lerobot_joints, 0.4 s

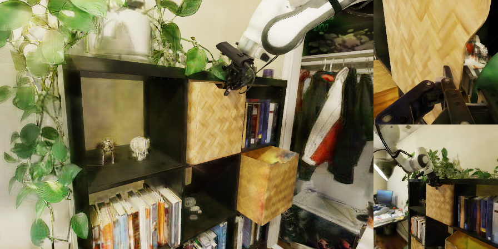R joints 5 -13 5 -132 -14 152 111, 601 89 647, 55 -2 -83, 83 -1 55, 19. Camera 78 695 646, 77 -61 -18, -61 -79 3
{"j1.pos": 4.5, "j2.pos": -12.9, "j3.pos": 4.9, "j4.pos": -132.2, "j5.pos": -14.1, "j6.pos": 152.4, "j7.pos": 111.1, "grip.pos": 22}

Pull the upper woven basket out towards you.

{"j1.pos": 6.6, "j2.pos": -12.3, "j3.pos": 4.0, "j4.pos": -120.9, "j5.pos": -4.5, "j6.pos": 125.9, "j7.pos": 102.9, "grip.pos": 0}
